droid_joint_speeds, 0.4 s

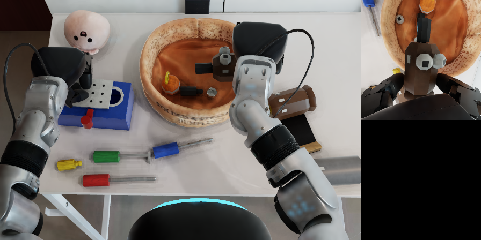R joints -55 -12 34 33 -64 43 30, 430 -77 116, 10 5 -99, 99 11 10, 48, tips -17 56 129, -18 113 126, -50 44 58. L joints -45 44 -40 33 29 9 -13, 399 219 73, -2 -14 -99, 97 -22 1, 4, tips 6 79 119, 8 90 125, 46 41 54. Camera 1 3 849, 40 4 -92, 3 -100 -3

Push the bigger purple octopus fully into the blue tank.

[0.00, 0.00, 0.00, 0.00, 0.00, 0.00, 0.00, 1.00, 0.000, 0.000, 0.000, 0.000, 0.000, 0.000, 0.000, 0.000, 0.000, -0.03, 0.03, 0.01, 0.18, -0.02, -0.18, 0.04, 0.99, 0.000, 0.000, 0.000, 0.000, 0.000, 0.000, 0.000, 0.000, 0.000]
